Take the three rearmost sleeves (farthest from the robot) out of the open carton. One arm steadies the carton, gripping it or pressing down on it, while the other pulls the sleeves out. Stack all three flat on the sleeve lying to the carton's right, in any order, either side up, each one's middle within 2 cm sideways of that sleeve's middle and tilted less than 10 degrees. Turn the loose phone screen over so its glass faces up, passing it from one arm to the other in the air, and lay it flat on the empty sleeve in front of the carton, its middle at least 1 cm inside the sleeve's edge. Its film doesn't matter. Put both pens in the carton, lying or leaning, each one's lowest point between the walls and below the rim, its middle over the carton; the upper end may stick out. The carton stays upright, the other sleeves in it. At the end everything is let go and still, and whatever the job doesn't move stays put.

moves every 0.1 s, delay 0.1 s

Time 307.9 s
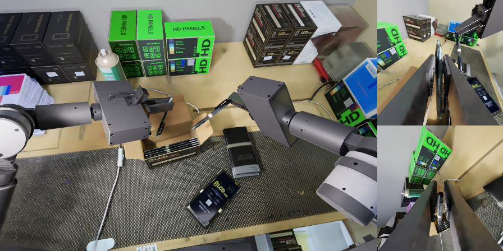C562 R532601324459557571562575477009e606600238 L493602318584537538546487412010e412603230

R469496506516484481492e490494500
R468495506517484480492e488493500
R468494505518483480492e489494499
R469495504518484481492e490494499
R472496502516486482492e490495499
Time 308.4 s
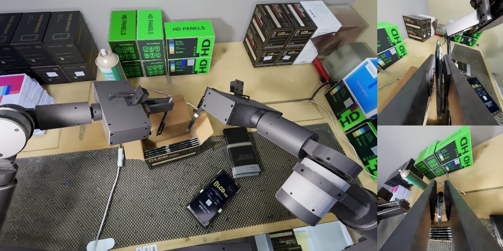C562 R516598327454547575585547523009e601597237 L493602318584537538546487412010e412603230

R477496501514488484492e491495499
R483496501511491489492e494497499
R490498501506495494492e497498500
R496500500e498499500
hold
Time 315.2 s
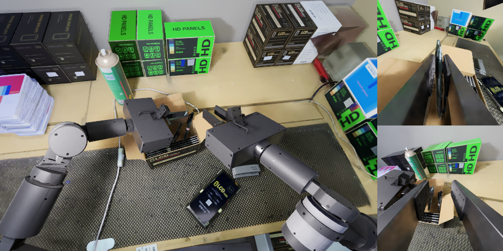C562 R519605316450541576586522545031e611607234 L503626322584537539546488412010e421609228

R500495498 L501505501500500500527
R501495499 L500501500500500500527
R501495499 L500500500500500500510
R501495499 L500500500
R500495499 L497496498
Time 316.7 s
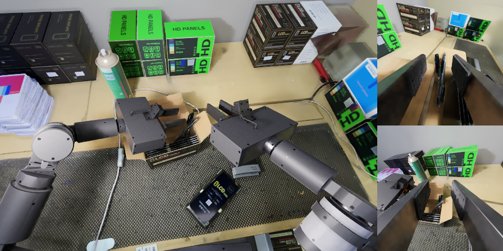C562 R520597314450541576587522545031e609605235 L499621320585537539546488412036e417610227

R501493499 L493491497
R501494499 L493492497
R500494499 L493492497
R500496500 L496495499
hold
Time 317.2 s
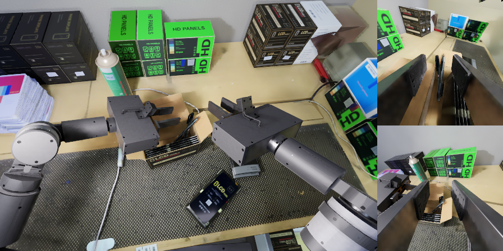C562 R520594314450541576587522545031e609604236 L495616318584537539546488412036e415610226

hold
hold
hold
hold
hold
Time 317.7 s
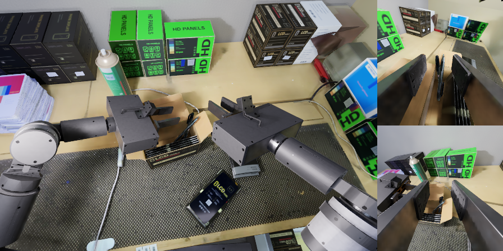C562 R520594314450541576587522545031e609603236 L495616318584537539546488412036e414610226

hold
hold
hold
hold
hold
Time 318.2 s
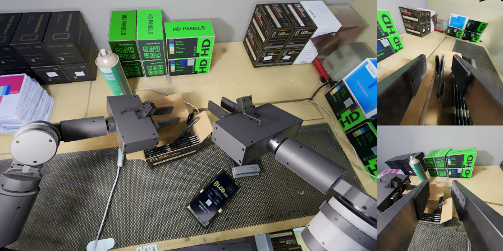C562 R520594314450541576587522545031e609603236 L495616318584537539546488412036e414610226

hold
hold
hold
hold
hold
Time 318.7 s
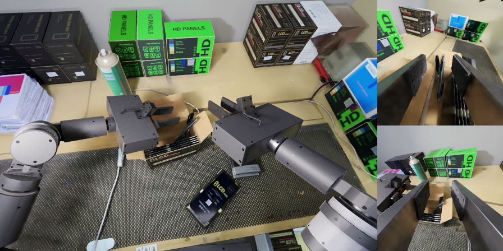C562 R520594314450541576587522545031e609603236 L495616318584537539546488412036e414610226

done
